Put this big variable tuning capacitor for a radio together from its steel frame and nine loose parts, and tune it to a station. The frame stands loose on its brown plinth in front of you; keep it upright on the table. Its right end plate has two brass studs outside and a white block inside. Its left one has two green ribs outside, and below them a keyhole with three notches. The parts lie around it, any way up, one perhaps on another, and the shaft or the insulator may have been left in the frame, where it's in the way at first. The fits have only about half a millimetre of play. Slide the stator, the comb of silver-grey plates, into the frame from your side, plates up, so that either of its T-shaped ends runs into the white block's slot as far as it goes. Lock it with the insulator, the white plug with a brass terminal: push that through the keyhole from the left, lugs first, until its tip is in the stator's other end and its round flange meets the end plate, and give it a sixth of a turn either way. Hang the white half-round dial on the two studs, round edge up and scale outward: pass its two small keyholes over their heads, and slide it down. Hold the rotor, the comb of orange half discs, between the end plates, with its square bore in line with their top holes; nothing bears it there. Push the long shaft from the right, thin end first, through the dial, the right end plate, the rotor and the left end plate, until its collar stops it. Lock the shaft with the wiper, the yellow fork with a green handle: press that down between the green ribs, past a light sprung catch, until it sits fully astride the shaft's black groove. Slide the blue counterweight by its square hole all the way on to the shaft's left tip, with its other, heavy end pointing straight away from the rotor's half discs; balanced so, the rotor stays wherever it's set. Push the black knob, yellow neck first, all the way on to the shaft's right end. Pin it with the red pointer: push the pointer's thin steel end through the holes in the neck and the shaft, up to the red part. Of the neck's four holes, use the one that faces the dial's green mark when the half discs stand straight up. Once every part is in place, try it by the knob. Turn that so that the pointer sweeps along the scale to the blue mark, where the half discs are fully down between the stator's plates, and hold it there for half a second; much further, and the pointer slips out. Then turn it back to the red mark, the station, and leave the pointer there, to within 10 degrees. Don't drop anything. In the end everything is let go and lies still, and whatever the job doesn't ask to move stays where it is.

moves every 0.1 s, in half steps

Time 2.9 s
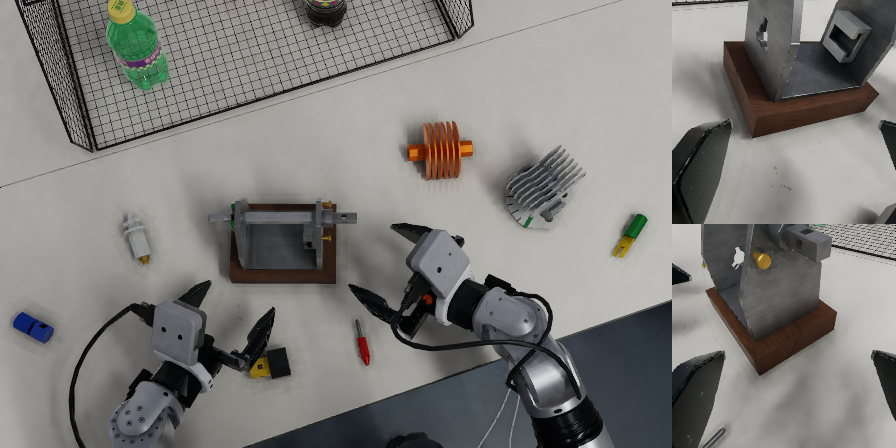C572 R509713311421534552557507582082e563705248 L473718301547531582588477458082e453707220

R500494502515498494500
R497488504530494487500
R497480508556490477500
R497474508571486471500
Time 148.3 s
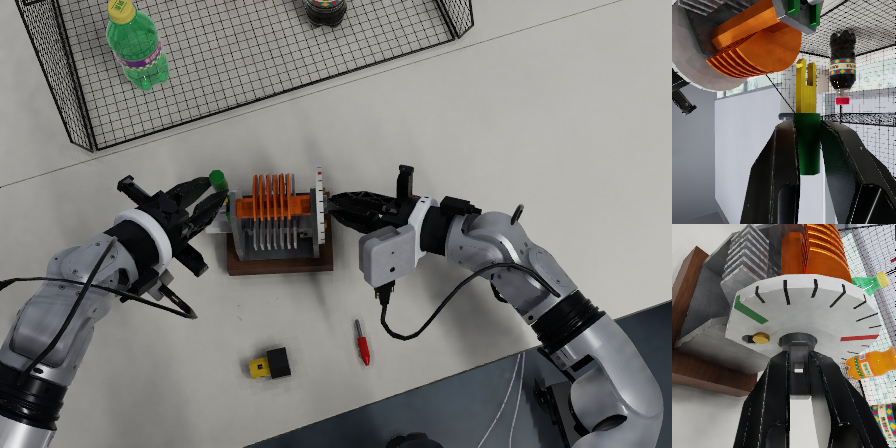C572 R497702323411531534497422563010e565688270 L471684322555548568423499564014e433660248

hold
hold
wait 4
L500506498498502502490
L498512498
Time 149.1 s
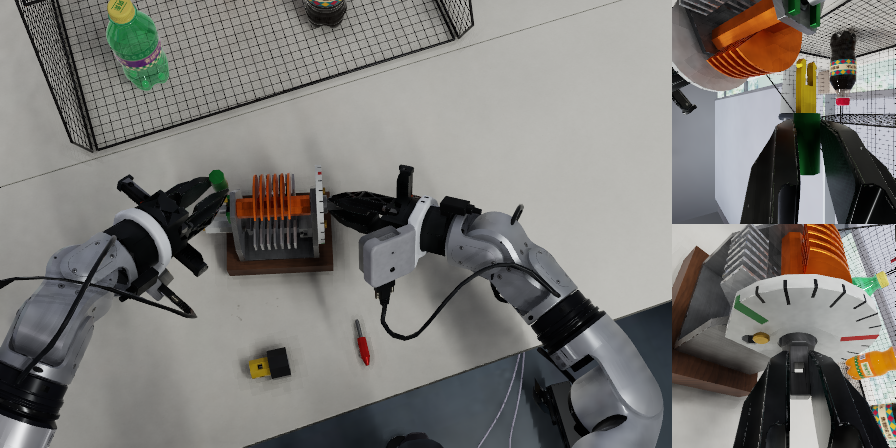C572 R497702323411531534497422563010e565688270 L471685322556549567423499564014e433660248

L497516495
L495520495498502502490
L497520495
L496518497
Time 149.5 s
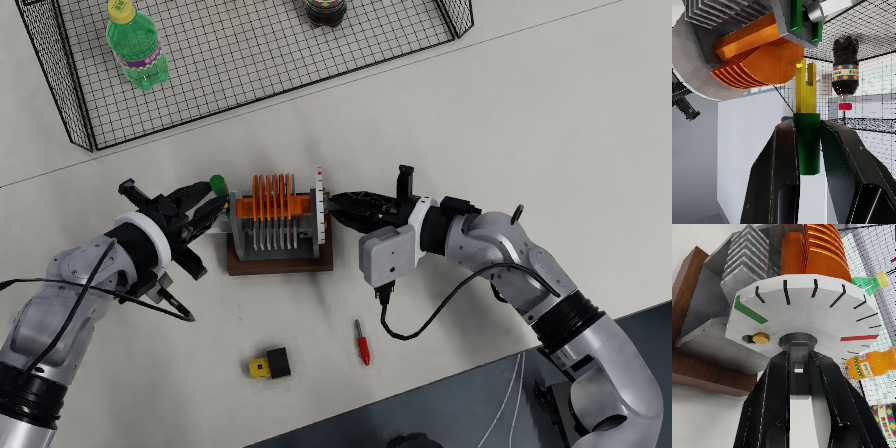C572 R497702323411531534497422563010e565688270 L471687321556549566424500565014e433660248

L498516500
L498516500
L498516500e500492500
L498518500e500492500
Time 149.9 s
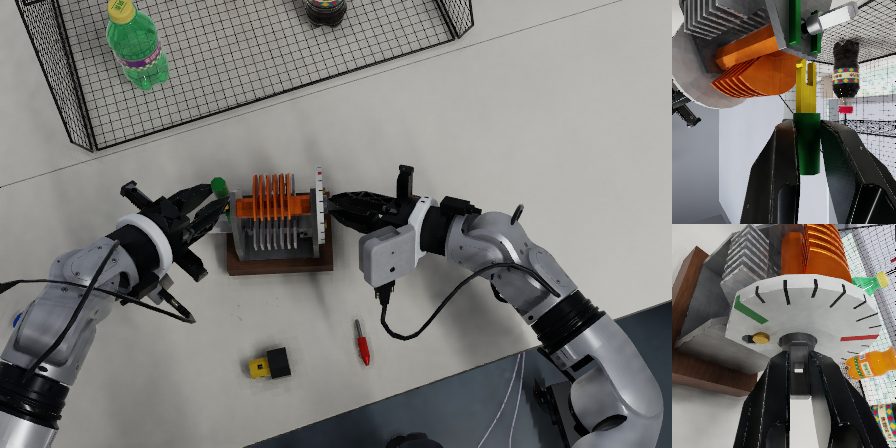C572 R497702323411531534497422563010e565688270 L471688321557549566425499566014e433661248

L498518498
L498520498
L502516500
L504516499
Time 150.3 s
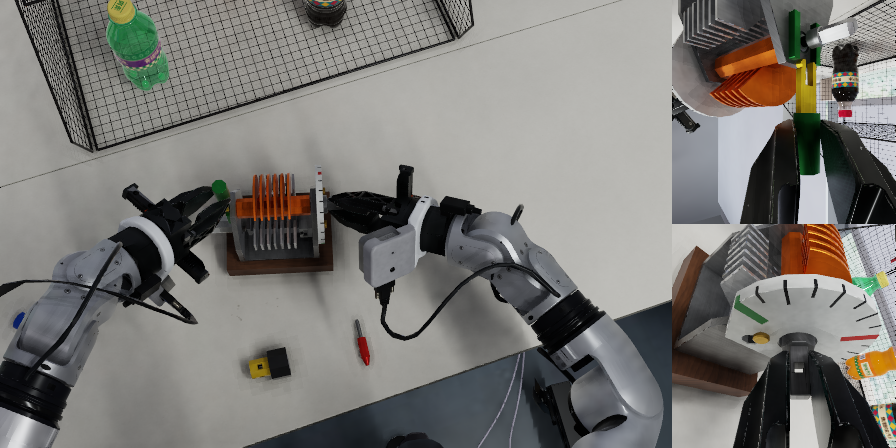C572 R497702323411531534497422563010e565688270 L471690321556550566424499565014e433660248

L504516499
L502516498
L502516498
L500516500
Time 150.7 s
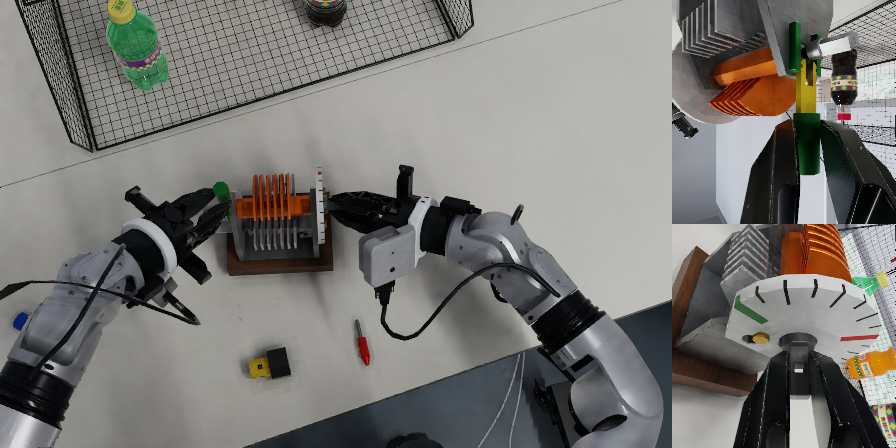C572 R497702323411531534497422563010e565688270 L471692322556550567424499564014e433661248

L502512498
L502510498e502494502
L502508498
L502510498
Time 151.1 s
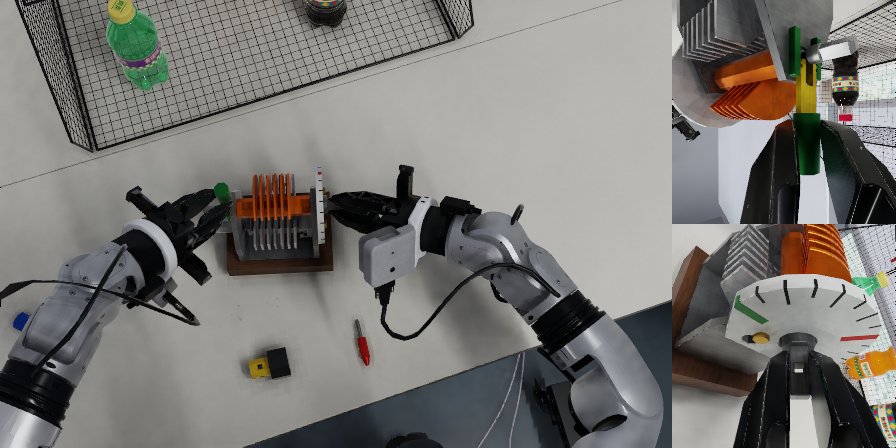C572 R497702323411531534497422563010e565688270 L471692322556550566424499565014e433660248

L502508498
L502508498
L502508498
L502508498
L502502498498490500490
L501498496498480500490
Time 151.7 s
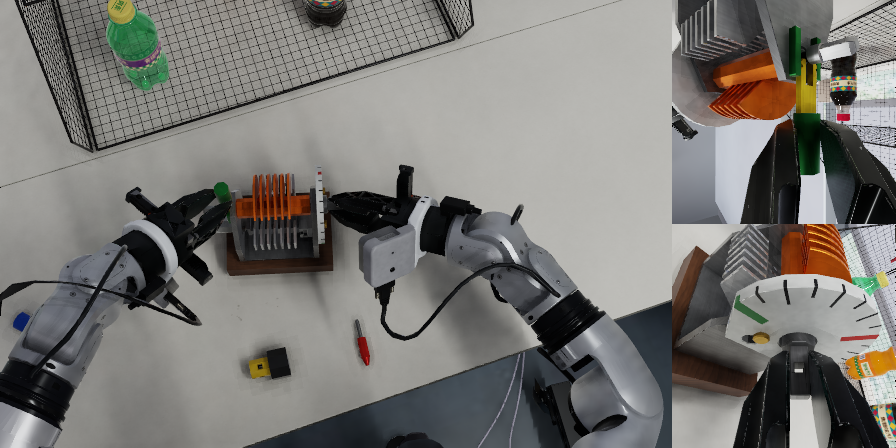C572 R497702323411531534497422563010e565688270 L471692322554549568422499562014e433660248

L501500496498494500490
L503500496498512500490
L503502496500526500490
L503502496500530500490
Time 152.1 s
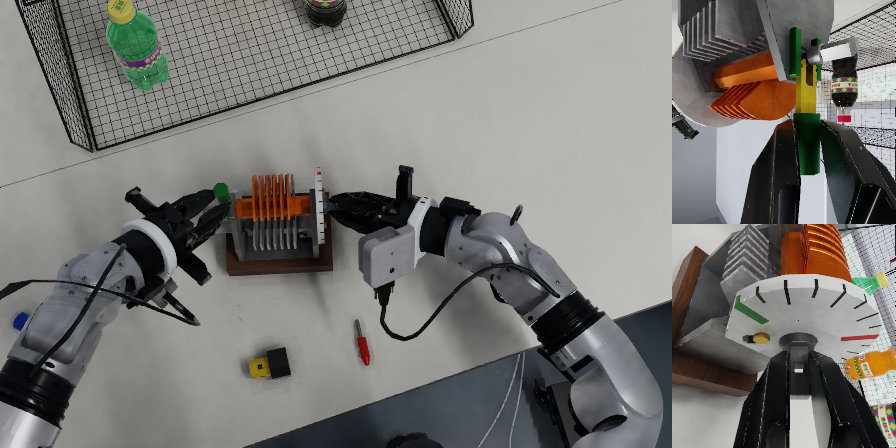C572 R497702323411531534497422563010e565688270 L471692321557550565425500566014e433660248

L500506498500510500490
L500508498500492500490
L500506498500488500490
L500502498500492500490
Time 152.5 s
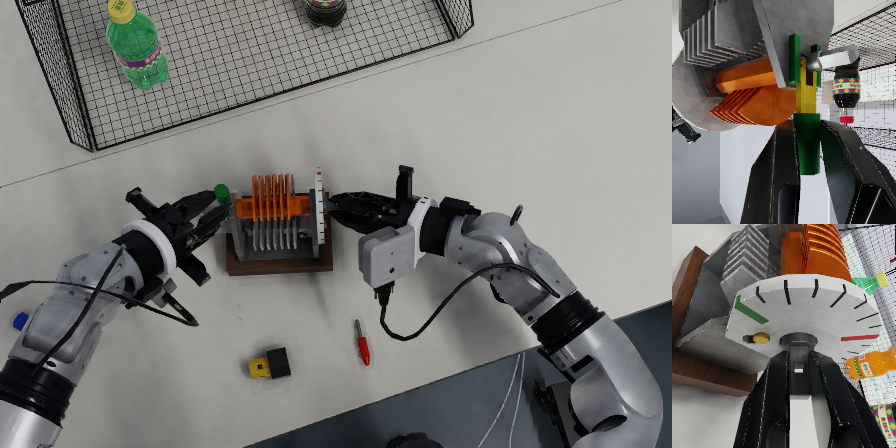C572 R497702323411531534497422563010e565688270 L471693321557550566424499565014e433660248

hold
hold
hold
hold
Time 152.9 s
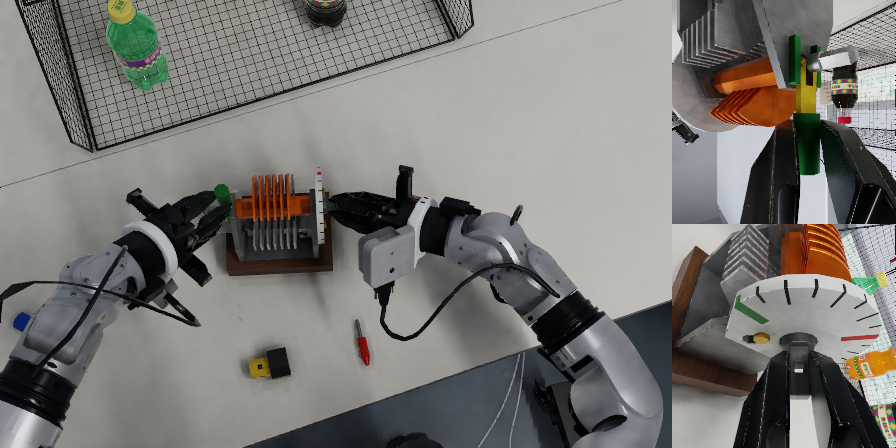C572 R497702323411531534497422563010e565688270 L471693321556550566424499565014e433660248

L498506498
L498514498498500500490
L499520496
L497522495496500501490
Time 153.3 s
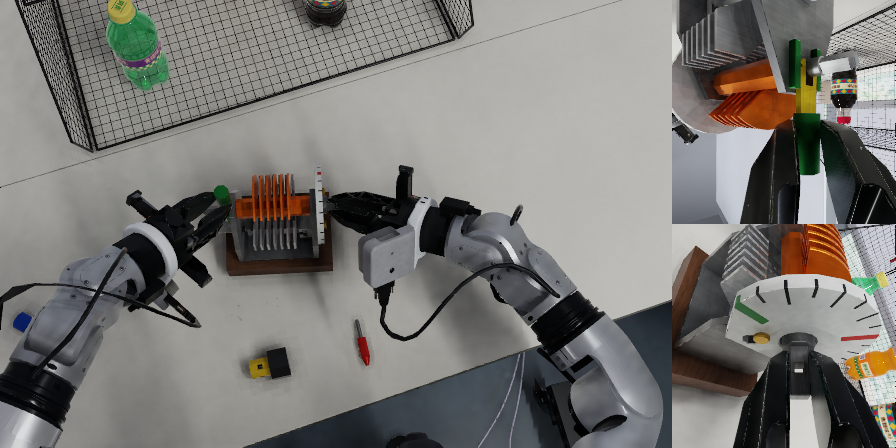C572 R497702323411531534497422563010e565688270 L471694321556549567423500564014e433661248

L499520494
L499524494493502503490
L499528494491502503490
L497528493491502503490
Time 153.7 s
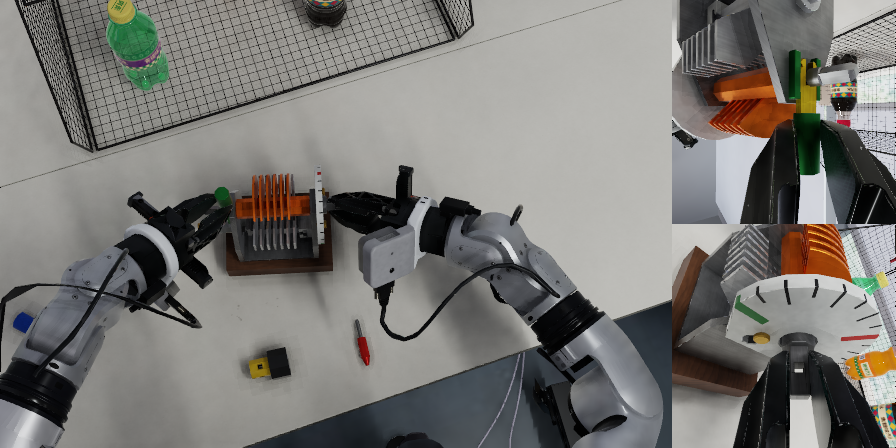C572 R497702323411531534497422563010e565688270 L471696321556549566424500564014e433661248

L497528491491502503490
L498530489491500503490
L498532489491500503490
L498532489491500505490e502494502
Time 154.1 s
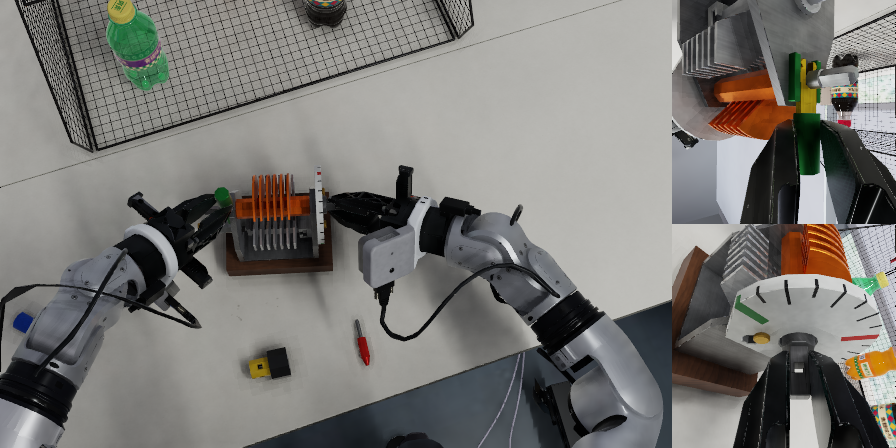C572 R497702323411531534497422563010e565688270 L471696321557549566424500565014e433662248

L498530489491500505490e501494504
L496532489489500504490
L496532489489500502490
L496530489489500502490
